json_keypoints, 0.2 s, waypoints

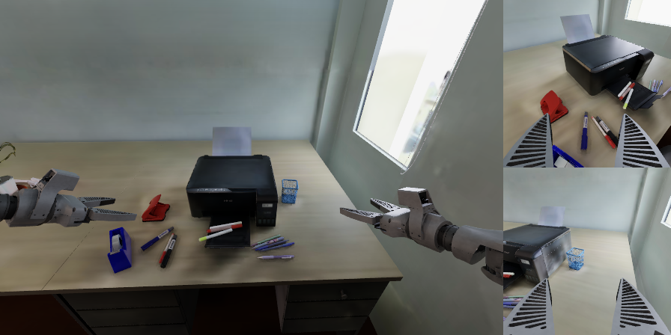R 561 -332 218, 86 31 -40, 34 -94 0, 119. L 540 439 229, 65 -45 -61, -57 -82 0, 119. Base. Camera 47 28 675, 86 -1 -51, -1 -100 0
{"right": {"points": [458.0, -369.8, 266.8, 537.3, -266.8, 218.4, 584.8, -397.6, 218.1]}, "left": {"points": [461.5, 493.2, 302.5, 499.9, 382.1, 229.0, 579.1, 496.5, 229.2]}, "base": [0.0, 0.0, 0.000]}

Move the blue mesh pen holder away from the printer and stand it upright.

{"right": {"points": [458.0, -369.6, 266.7, 537.4, -266.8, 218.2, 584.7, -397.5, 217.8]}, "left": {"points": [460.9, 493.0, 302.4, 499.9, 382.1, 228.8, 579.0, 496.5, 229.7]}, "base": [9.5, 2.8, -0.005]}
